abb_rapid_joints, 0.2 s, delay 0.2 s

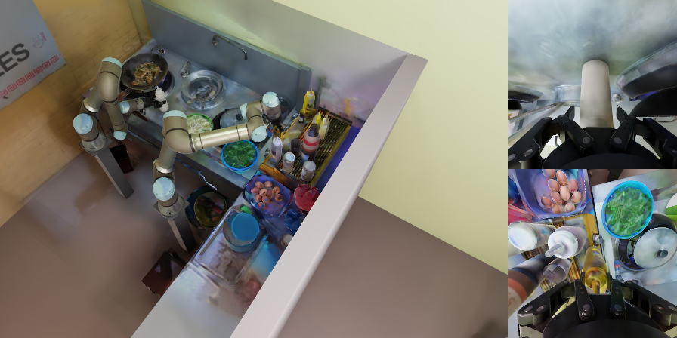R joints 51 -70 64 -98 -82 -32, 645 -674 373, 26 -2 -97, 10 99 0, 47. L joints 41 -54 150 -245 -52 -20, 515 235 106, 91 -9 -41, 10 99 1, 88. Camera -435 -1386 1998, 41 34 -85, 64 -77 0
T_ROB_R: MoveAbsJ [50.9,-70.0,64.4,-97.6,-82.2,-31.6], vmax, fine, tool0;
T_ROB_R: g_MoveTo 47.0;
T_ROB_L: MoveAbsJ [40.9,-53.9,149.7,-245.1,-51.6,-20.0], vmax, fine, tool0;
T_ROB_L: g_MoveTo 87.5;

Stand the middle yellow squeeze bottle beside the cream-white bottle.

T_ROB_R: MoveAbsJ [53.6,-71.8,57.2,-88.9,-82.7,-29.4], vmax, fine, tool0;
T_ROB_R: g_MoveTo 7.0;
T_ROB_L: MoveAbsJ [30.6,-63.0,160.9,-241.7,-43.7,-27.8], vmax, fine, tool0;
